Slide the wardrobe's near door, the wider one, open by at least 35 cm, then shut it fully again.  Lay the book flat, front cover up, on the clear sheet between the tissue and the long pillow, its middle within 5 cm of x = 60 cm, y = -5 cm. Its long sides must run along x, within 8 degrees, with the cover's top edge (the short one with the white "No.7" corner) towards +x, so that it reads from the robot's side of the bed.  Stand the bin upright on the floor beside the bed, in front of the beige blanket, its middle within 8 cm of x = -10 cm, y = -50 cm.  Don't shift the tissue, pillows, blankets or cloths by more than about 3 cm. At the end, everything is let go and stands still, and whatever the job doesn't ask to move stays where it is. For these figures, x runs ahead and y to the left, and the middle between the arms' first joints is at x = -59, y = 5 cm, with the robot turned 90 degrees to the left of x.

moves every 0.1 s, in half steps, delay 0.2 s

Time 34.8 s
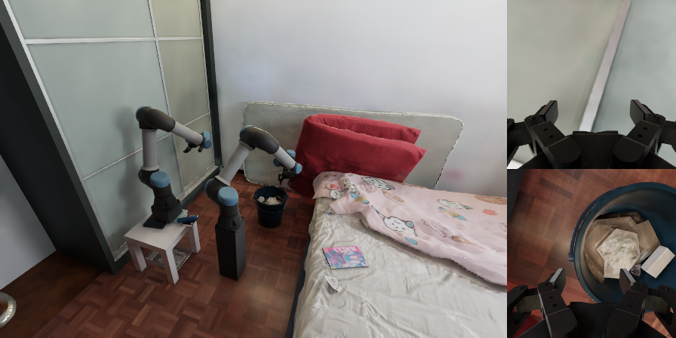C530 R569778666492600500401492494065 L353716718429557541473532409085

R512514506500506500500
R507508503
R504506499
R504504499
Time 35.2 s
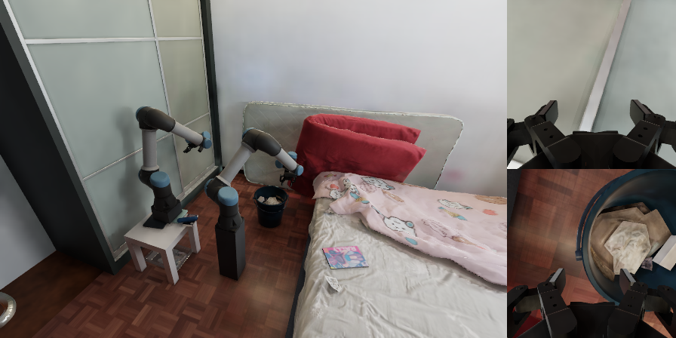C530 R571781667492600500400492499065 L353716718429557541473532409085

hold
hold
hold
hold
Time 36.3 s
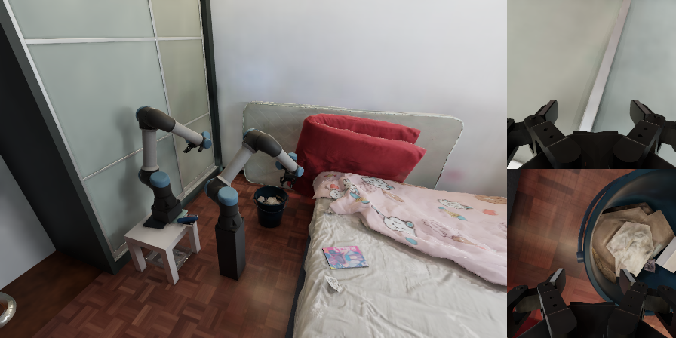C530 R572786667491600500400491496065 L353716718429557541473532409085

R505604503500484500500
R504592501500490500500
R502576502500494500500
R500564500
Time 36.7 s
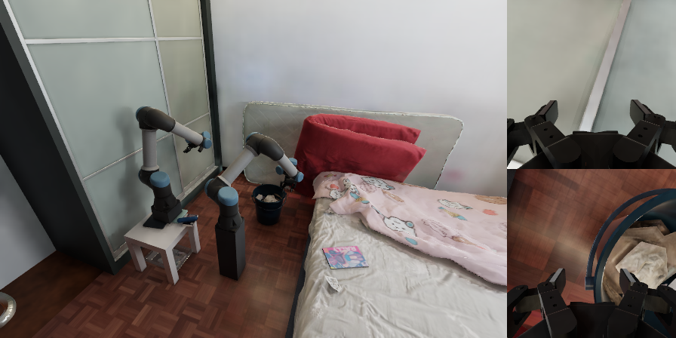C530 R572799668491600499401491487065 L353716718429557541473532409085

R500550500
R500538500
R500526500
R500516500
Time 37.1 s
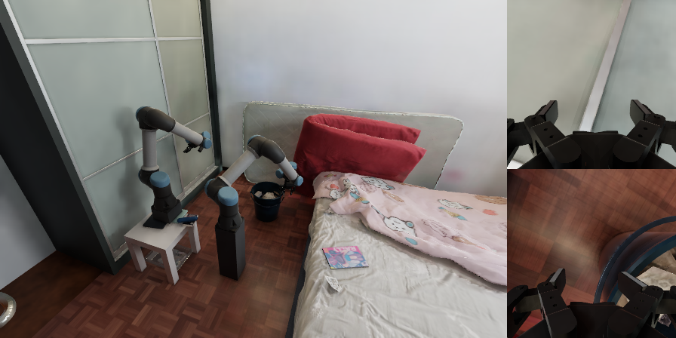C530 R573806668491600499401491486065 L353716718429557541473532409085

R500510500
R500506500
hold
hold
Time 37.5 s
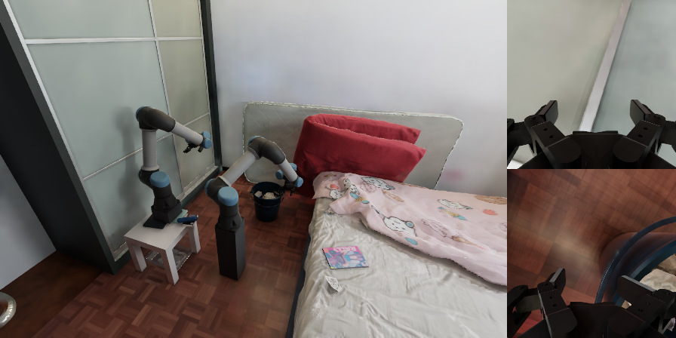C530 R573808668491600499401491486065 L353716718429557541473532409085

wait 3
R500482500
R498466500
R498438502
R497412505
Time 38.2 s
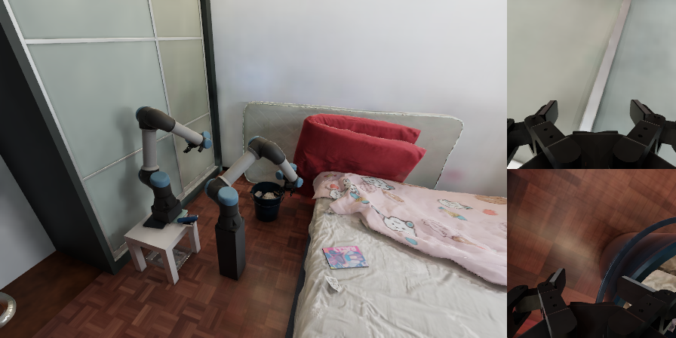C530 R573808668491600499401491486065 L353716718429557541473532409085

R484418538500506500500
R471430570500512500500
R462460595500516500500
R459486610500518500500
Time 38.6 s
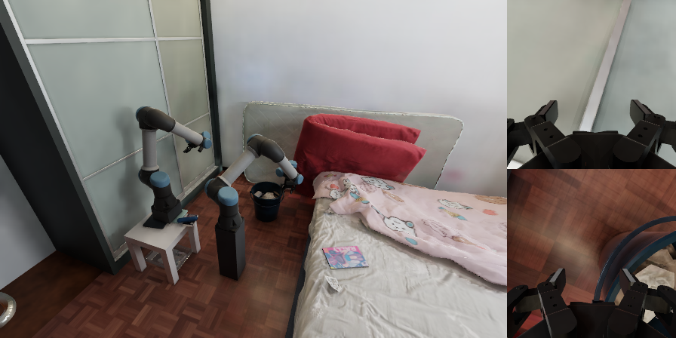C530 R572800669491600499401491487065 L353716718429557541473532409085

R467514588500514500500
R475538563500510500500
R484554537
R490560519
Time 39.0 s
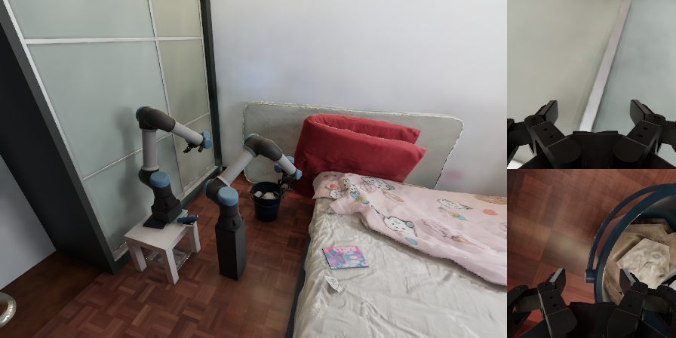C530 R568799681491600499401491493065 L353716718429557541473532409085

R494556510
R495548507
R497532505
R497520505
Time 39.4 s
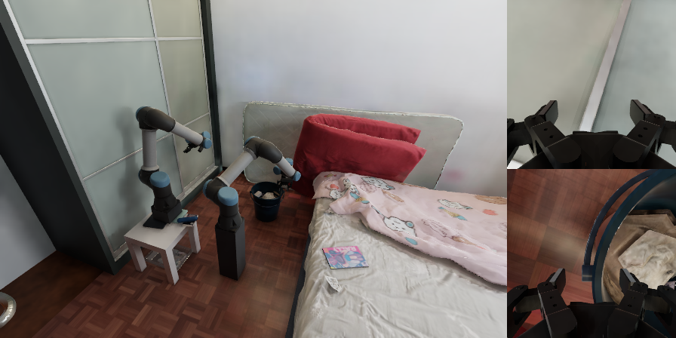C530 R567806683491600499401491495065 L353716718429557541473532409085

R497510503
R497504503
R497502503
hold
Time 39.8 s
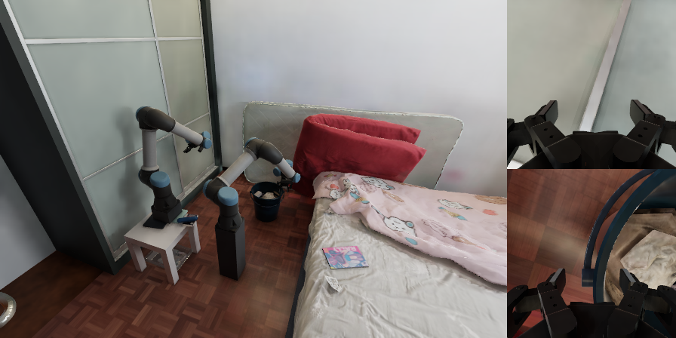C530 R567808683491600499401491495065 L353716718429557541473532409085

hold
hold
hold
hold
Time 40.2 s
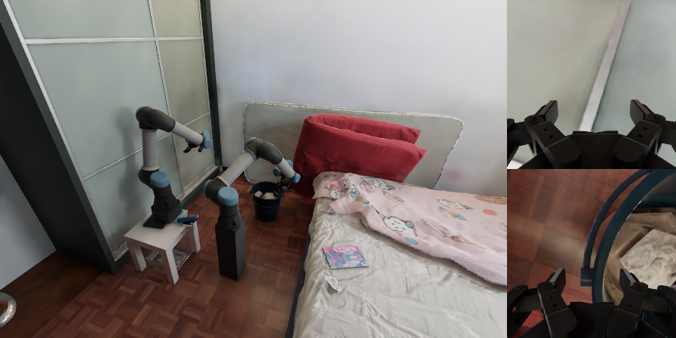C530 R567808683491600499401491495065 L353716718429557541473532409085

hold
R502500500500500500460
R502500500500500500460
R502500500500500500460
hold
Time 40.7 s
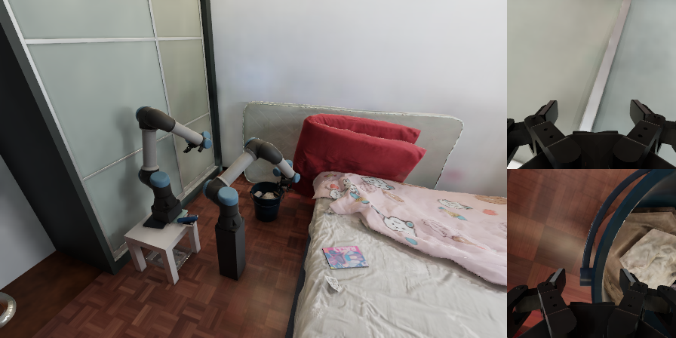C530 R567808683491600499401491495064 L353716718429557541473532409085

R502500500500500500460
R500500498500500500466
R500500498500500500472
R500500498500500500472
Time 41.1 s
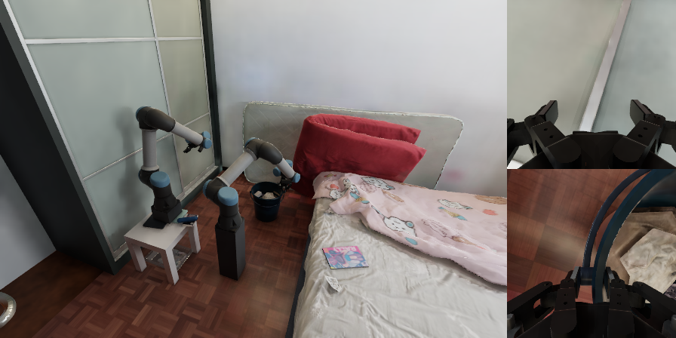C530 R567808683491600499401491495028 L353716718429557541473532409085

R500500498500500500472
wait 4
R500488498
R500474498
R500452498
R502432500
R502428500
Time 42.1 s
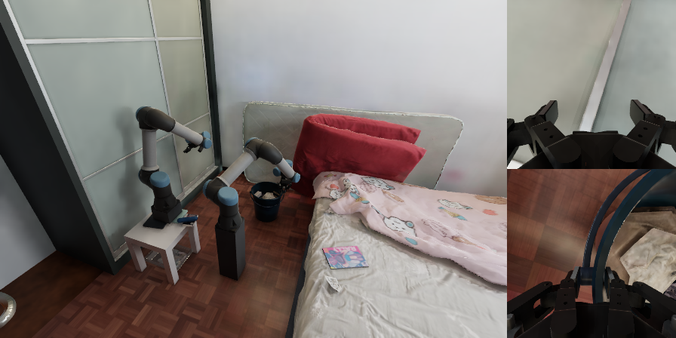C530 R566807683491600499401491495028 L353716718429557541473532409085

R502430502
R502446502
R502462502
R502474502
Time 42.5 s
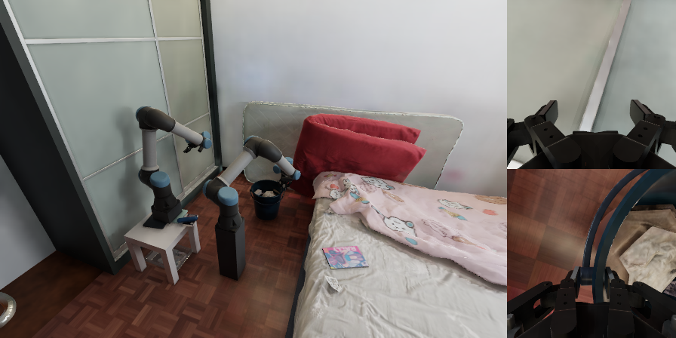C530 R566800683491600499401491495028 L353716718429557541473532409085

R502482500
R502486500
R502492500
hold
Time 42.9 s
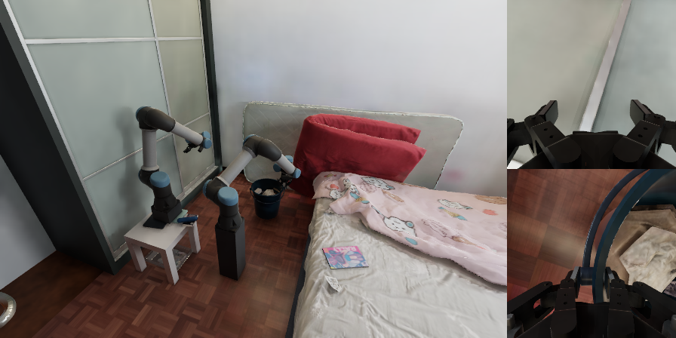C530 R566797683491600499401491495028 L353716718429557541473532409085

hold
hold
R502504500
R500504500
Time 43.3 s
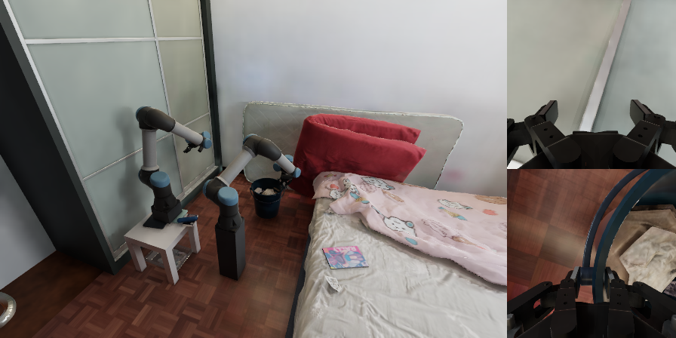C530 R567797683491600499401491495028 L353716718429557541473532409085

R502504475
R505502450
R511500397500498500490
R517496350
R521494311500496500490
R523492286
R523490269500494500490
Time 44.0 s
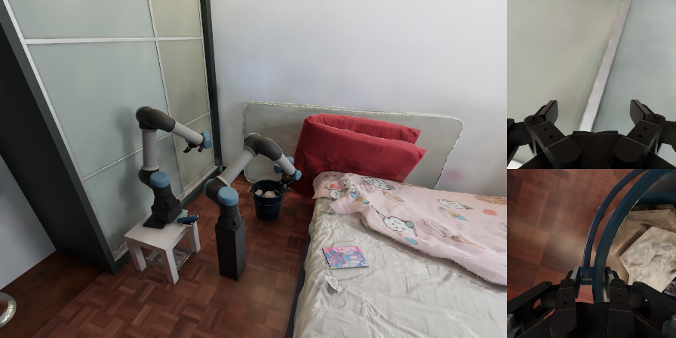C530 R568797670491600499401491494028 L353716718429557541473532409085

R524490263
R523490259
R523490257500494500490
R523490257
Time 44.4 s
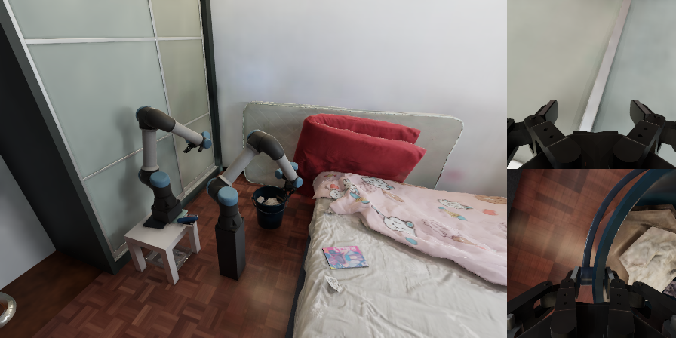C530 R572796642491600499401491492028 L353716718429557541473532409085

R523490257
R523490257500494500490
R520492255
R514492255500492500490
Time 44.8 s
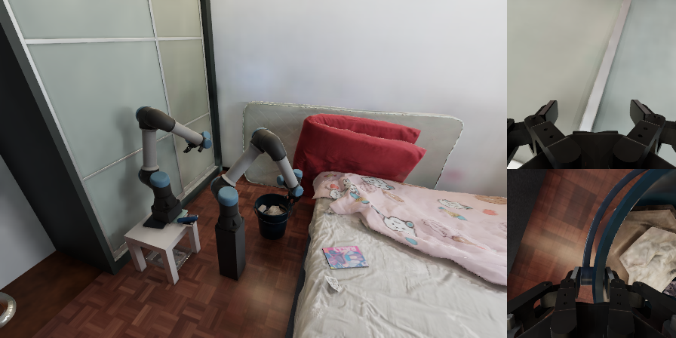C530 R575795613491600499401491490028 L353716718429557541473532409085

R508492254500492500490
R495492255500490500490
R484494258500488500490
R468494259500486500490
